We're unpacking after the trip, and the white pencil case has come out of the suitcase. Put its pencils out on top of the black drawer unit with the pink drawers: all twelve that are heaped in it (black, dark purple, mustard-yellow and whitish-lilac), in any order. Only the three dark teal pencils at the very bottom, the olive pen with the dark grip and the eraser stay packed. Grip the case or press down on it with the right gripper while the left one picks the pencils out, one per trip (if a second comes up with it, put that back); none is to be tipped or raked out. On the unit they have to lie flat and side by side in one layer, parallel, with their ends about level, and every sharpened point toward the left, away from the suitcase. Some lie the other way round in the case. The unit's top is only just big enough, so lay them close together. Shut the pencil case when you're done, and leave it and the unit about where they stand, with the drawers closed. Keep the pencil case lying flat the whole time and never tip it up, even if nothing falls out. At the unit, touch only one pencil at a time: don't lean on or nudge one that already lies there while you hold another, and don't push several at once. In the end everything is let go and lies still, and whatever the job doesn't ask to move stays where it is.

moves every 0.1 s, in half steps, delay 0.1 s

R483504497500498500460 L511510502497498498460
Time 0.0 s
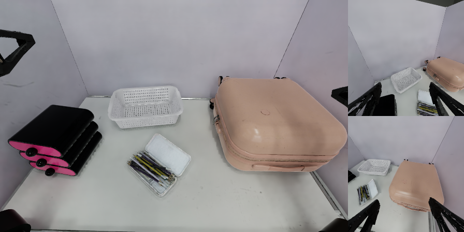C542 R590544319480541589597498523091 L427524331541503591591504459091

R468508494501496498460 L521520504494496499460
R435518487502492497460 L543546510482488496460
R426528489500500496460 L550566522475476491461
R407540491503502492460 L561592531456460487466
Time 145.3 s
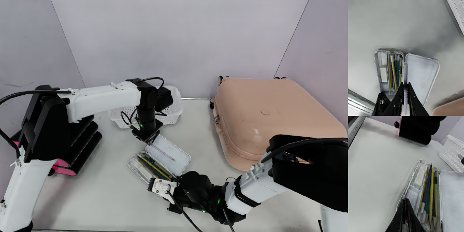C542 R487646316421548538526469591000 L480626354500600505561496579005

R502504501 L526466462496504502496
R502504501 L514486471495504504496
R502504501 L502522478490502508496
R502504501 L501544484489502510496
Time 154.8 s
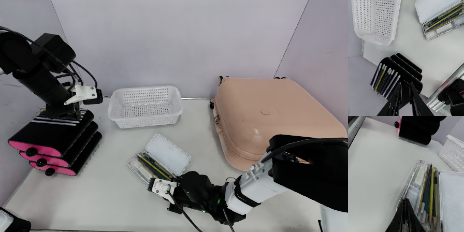C542 R487646316421548538526469591000 L430589347503595531549525417014

R502504501 L628510500482330453500
R502504501 L633522499483322456500
R502504501 L638532499482316458500
R502504501 L636548498481312462500
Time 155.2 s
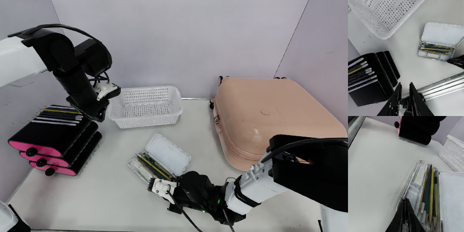C542 R487646316421548538526469591000 L446592347500597523591509459014

R502504501 L636562498482310468500
R502504501 L624582498484314473500
R502504501 L616598495484318476500
R502504501 L597614492486332482500
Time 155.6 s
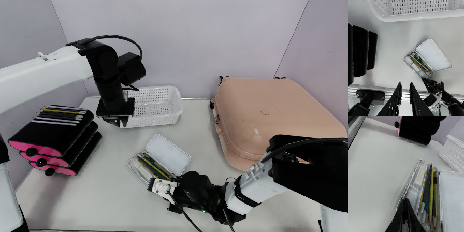C542 R487646316421548538526469591000 L463605347494599512595502532014

R502504501 L582624493488346485500
R502504501 L567626499496386488500
R502504501 L548624502499426490500
R502504501 L529612502503460492500
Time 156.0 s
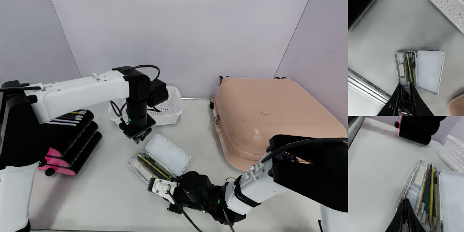C542 R487646316421548538526469591000 L471625346489599503566505575014

R502504501 L525600509503478492500
R502504501 L523584512503488492500
R502504501 L520574510503494492500
R502504501 L515554507501496494500
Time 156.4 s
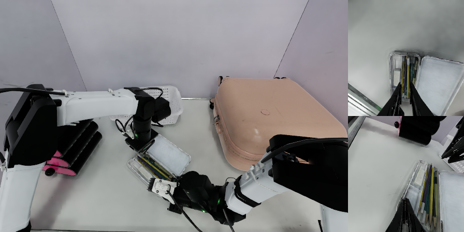C542 R487646316421548538526469591000 L472637346489599503562504578014

R502504501 L511538505501498494500
R502504501 L511520505501498494500
R502504501 L509512501
R502504501 L507508497
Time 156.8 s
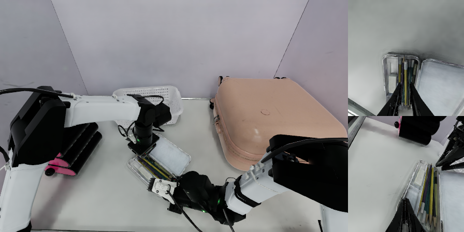C542 R487646316421548538526469591000 L473641347491599505562502579014

R502504501 L506506494
R502504501 L504506493
R502504501 L504506493
R502504501 L501506494
R502504501 L501506494
R502504501 L503506492
R502504501 L503506492
R502504501 L503506492
R502504501 L501506494
R502504501 L503506492
R502504501 L501506494
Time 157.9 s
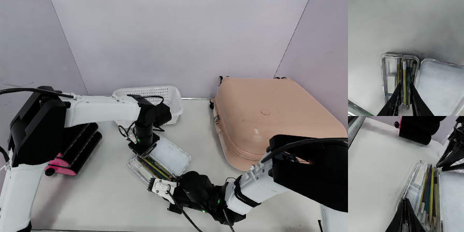C542 R487646316421548538526469591000 L473641347491600505562502579014

R502504501 L501506494
R502504501 L500506496
R502504501 L497512498
R502504501 L494516501
R502504501 L494520501
R502504501 L496518502
R502504501 L496514502
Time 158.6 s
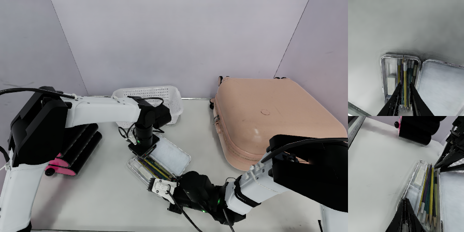C542 R487646316421548538526469591000 L473643347491600504562502579014

R502504501 L496510502
R502504501 L496506502
R502504501 L496504502
R502504501 L496504502
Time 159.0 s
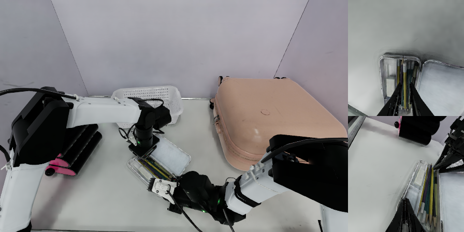C542 R487646316421548538526469591000 L473644347491600504562502579014

R502504501 L496504502
R502504501 L496504502
R502504501 L496504502
R502504501 L496504502
R502504501 L496504502
R502504501 L496502502
R502504501
R502504501
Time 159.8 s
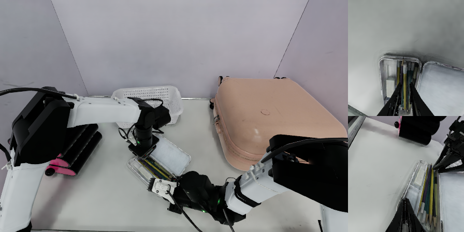C542 R487646316421548538526469591000 L472644348492600504561502579014

R502504501
R502504501
R502504501
R502504501
R502504501 L498506499
R502504501 L497510501
R502504501 L497512501
R502504501 L499512502
R502504501 L501508503
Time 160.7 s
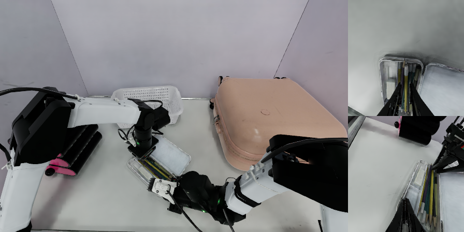C542 R487646316421548538526469591000 L472646347492600503561502579014

R502504501 L501508503
R502504501 L500504504
R502504501 L500502504
R502504501
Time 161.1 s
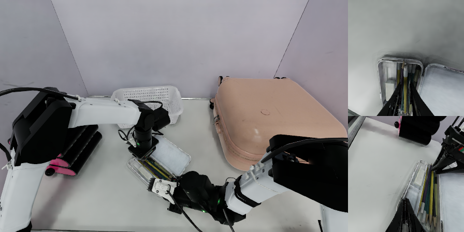C542 R487646316421548538526469591000 L472647347492600504561502579014

R502504501
R502504501
R502504501
R502504501
R502504501
R502504501
R502504501
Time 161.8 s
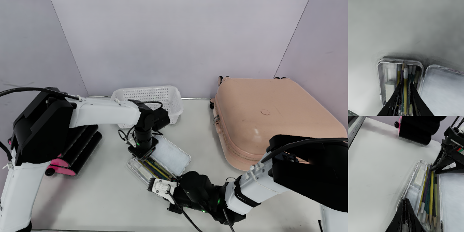C542 R487646316421548538526469591000 L472647348491600503561503579014

R502504501
R502504501
R502504501
R502504501
R502504501
R502504501
R502504501
R502504501 L502500501502500501500
R502504501 L502502501
R502504501 L501504503
R502504501 L502504504
R502504501 L502502504
R502504501 L502502504
R502504501 L502502504503500502487
R502504501 L501502503503500502487
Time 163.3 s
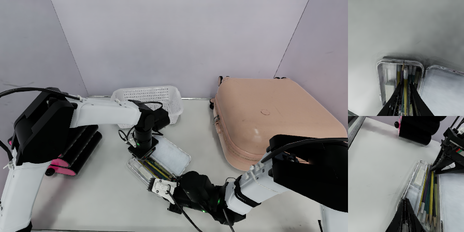C542 R487646316421548538526469591000 L472647348491600503561503579006

R502504501 L501502503503500502495
R502504501
R502504501
R502504501
R502504501
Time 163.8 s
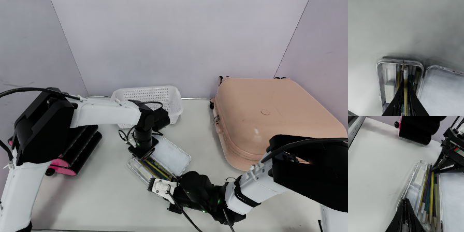C542 R487646316421548538526469591000 L472647348491600503561503579005

R502504501
R502504501 L507474504506500499496
R502504501 L510448506508500495496
R502504501 L511426505506500494496
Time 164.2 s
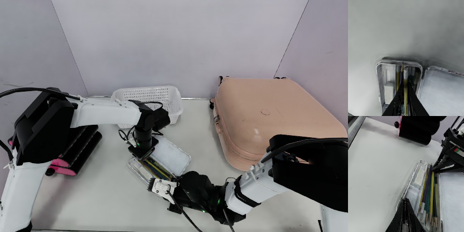C542 R487646316421548538526469591000 L472646349491599505561501579005

R502504501 L509412501503500495496
R502504501 L504396486
R502504501 L500388469
R502504501 L498394458
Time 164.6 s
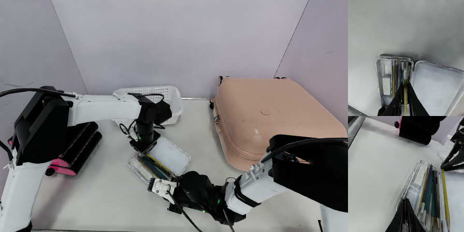C542 R487646316421548538526469591000 L474639350492599507562500579005

R502504501 L499402452
R502504501 L497428463
R502504501 L494448472
R502504501 L493482481498496499496
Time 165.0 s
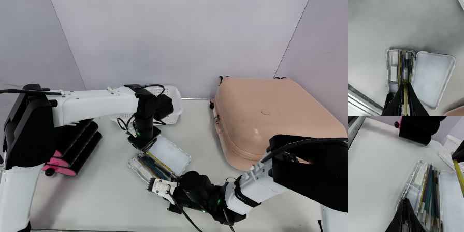C542 R487646316421548538526469591000 L475631346491599506563501578005

R502504501 L493504484496496502496
R502504501 L494504487
R502504501 L492504486
R502504501 L491502485
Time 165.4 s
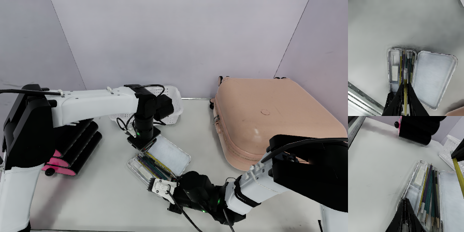C542 R487646316421548538526469591000 L474631346491599506562501578005

R502504501 L491502485
R502504501 L491502485
R502504501 L491502485
R502504501 L491502485
R502504501 L493500489
R502504501 L496496491
R502504501 L501492494
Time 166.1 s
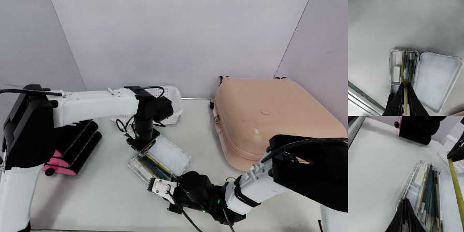C542 R487646316421548538526469591000 L473632345490599505561503579005

R502504501 L500494496
R502504501 L502492497
R502504501 L502492497
R502504501 L502492497
R502504501 L502492497
R502504501 L502492497
R502504501 L502492497
R502504501 L502492497
R502504501 L501492498
R502504501 L501492498
R502504501 L501492498
R502504501 L498480499500500496496
R502504501 L496466500
R502504501 L486438500503502492496
R502504501 L477414500503504492496
